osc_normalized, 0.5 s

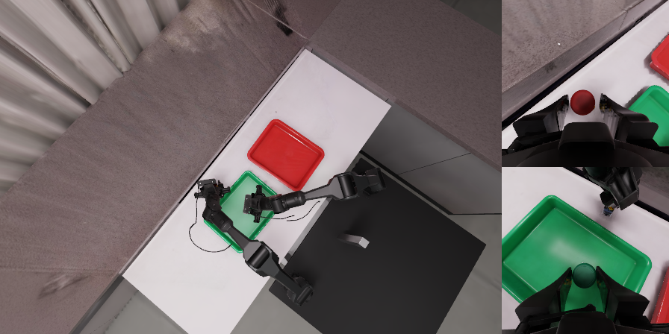R 389 127 76, 45 28 -85, 52 -85 0, 41. L 577 155 67, 45 -42 -79, -68 -73 0, 54. Camera 347 167 1273, 11 -15 -98, -80 -60 0

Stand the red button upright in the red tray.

[0.002, -0.002, -0.005, -0.004, 0.004, -0.003, -0.23, 0.000, 0.002, 0.002, 0.003, -0.004, -0.003, 1.00]
